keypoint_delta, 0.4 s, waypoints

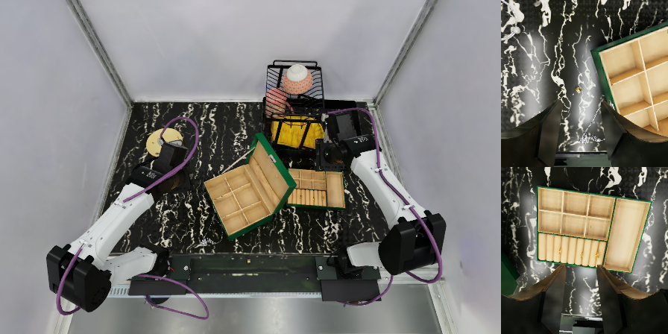R 231 779 458, -7 88 48, 100 6 5, 35. L -219 800 408, 4 82 57, 98 -13 12, 43. Camera 955, -1 86 51, 100 1 0

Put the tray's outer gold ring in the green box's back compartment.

R442595514538532411501525400 L524587515469546420488531399
